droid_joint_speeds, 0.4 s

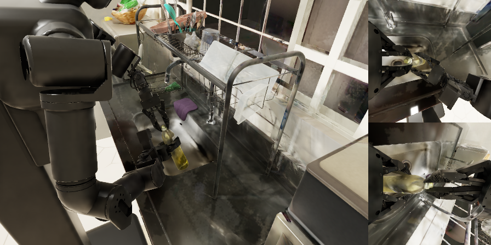R joints 6 -19 46 -81 23 -13 -9, 326 75 54, 70 66 -28, 70 -55 45, 57. L joints -35 63 -77 -141 -7 53 -32, 295 95 132, 25 -39 -89, -93 15 -32, 25. Camera 16 -685 768, 35 72 -59, 90 -44 0

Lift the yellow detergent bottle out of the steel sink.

[0.00, 0.00, 0.00, 0.00, 0.00, 0.00, 0.00, 0.83, -0.36, 0.12, -0.47, 0.19, -0.83, -0.84, -0.34, 1.00]
